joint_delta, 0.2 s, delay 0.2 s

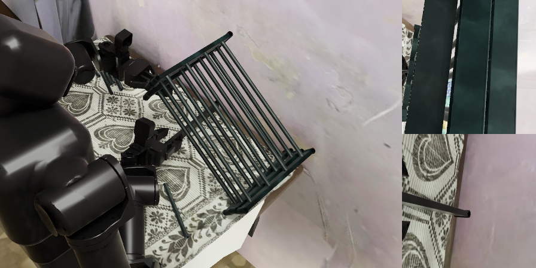R joints 2 -16 47 -118 -19 28 -38, 428 32 63, 91 25 -33, 26 -97 0, 45. L joints -13 33 -10 -110 28 24 -61, 452 64 214, 20 -97 -14, -98 -20 0, 0. Camera -134 -645 1034, 48 47 -74, 70 -71 0

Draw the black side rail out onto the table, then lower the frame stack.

R482528515528500496462501
